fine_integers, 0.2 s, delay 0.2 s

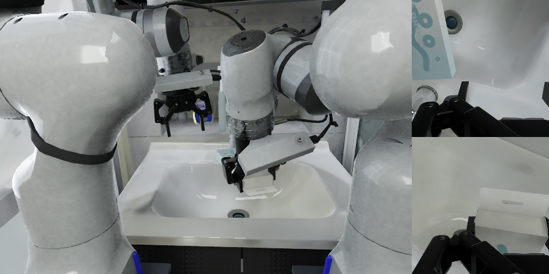R 298 -59 43, 35 -9 -93, -31 93 -21, 77. L 433 120 122, 8 -7 -99, -22 97 -9, 88. Camera -305 -6 375, 94 9 -34, 8 -100 -5
29845,-5855,4316,-5013,27521,-2221,7667,43281,11956,12194,-3405,30439,-1234,8849

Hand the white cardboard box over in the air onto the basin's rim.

28555,-565,5792,-6040,26725,-2065,3636,41690,11174,11812,-5696,30915,-496,8850
